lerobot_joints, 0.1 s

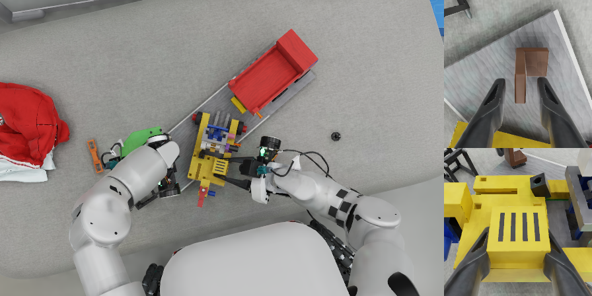R joints -32 -28 65 19 32 16 -13, 249 -9 51, 39 86 -32, 90 -43 -7, 30. L joints -85 17 -120 27 113 26 -49, 296 112 47, 2 10 -99, 100 0 2, 23. Camera 204 9 1023, 9 -3 -100, -22 -97 1
{"right_j1.pos": -31.6, "right_j2.pos": -27.7, "right_j3.pos": 64.9, "right_j4.pos": 19.2, "right_j5.pos": 31.7, "right_j6.pos": 16.0, "right_j7.pos": -12.5, "right_grip.pos": 73, "left_j1.pos": -84.8, "left_j2.pos": 17.3, "left_j3.pos": -120.0, "left_j4.pos": 27.5, "left_j5.pos": 112.5, "left_j6.pos": 26.2, "left_j7.pos": -48.8, "left_grip.pos": 55}

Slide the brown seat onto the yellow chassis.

{"right_j1.pos": -31.6, "right_j2.pos": -27.7, "right_j3.pos": 64.9, "right_j4.pos": 19.2, "right_j5.pos": 31.7, "right_j6.pos": 16.0, "right_j7.pos": -12.5, "right_grip.pos": 0, "left_j1.pos": -84.2, "left_j2.pos": 17.0, "left_j3.pos": -120.2, "left_j4.pos": 28.2, "left_j5.pos": 112.9, "left_j6.pos": 26.4, "left_j7.pos": -48.3, "left_grip.pos": 52}
